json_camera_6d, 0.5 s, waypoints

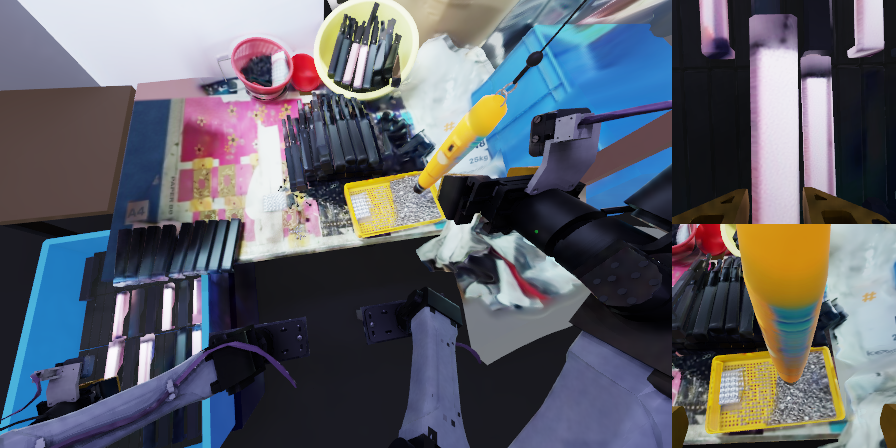R 208 -66 322, -15 -59 79, 99 -11 11, 93. L -543 374 539, -11 -4 99, 98 -16 10, 22. Camera 565, 8 -35 -93
{"right": {"position": [0.208, -0.066, 0.322], "rotation": [-0.023, -0.799, -0.600, 0.988, -0.110, 0.108], "gripper": 0.093}, "left": {"position": [-0.543, 0.374, 0.539], "rotation": [-0.151, -0.987, -0.053, 0.983, -0.156, 0.099], "gripper": 0.022}}

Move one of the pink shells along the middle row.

{"right": {"position": [0.208, -0.066, 0.322], "rotation": [-0.023, -0.799, -0.601, 0.988, -0.110, 0.108], "gripper": 0.093}, "left": {"position": [-0.597, 0.380, 0.538], "rotation": [-0.169, -0.984, -0.056, 0.981, -0.174, 0.085], "gripper": 0.011}}
